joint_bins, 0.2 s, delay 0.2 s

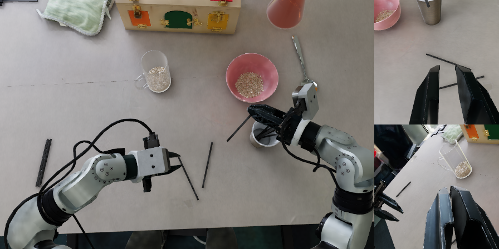R joints -50 -56 0 9 77 68 32, 346 -120 215, 46 85 -26, 62 -52 -59, 2. L joints -47 65 -24 -35 -57 52 -34, 246 35 146, 21 -79 -57, -98 -20 -7, 16. Camera 158 2 860, 23 2 -97, 4 -100 -1

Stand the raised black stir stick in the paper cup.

146 116 122 127 112 105 145 0 108 122 102 133 153 123 107 53
